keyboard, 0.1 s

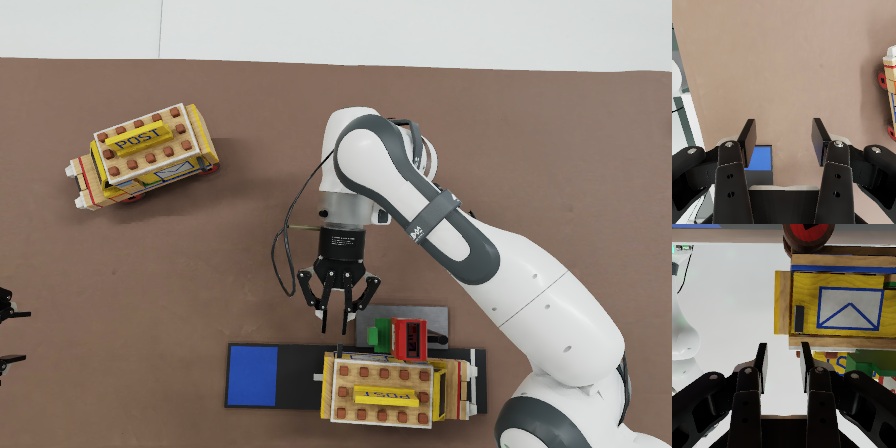R 14 725 -56, -9 23 -97, 100 3 -8, 29. L -400 587 -57, 0 100 0, 2 0 100, 52. Camera 878, 2 99 15, 100 -2 0

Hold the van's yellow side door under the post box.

R> d2 f2 s1 L> x1
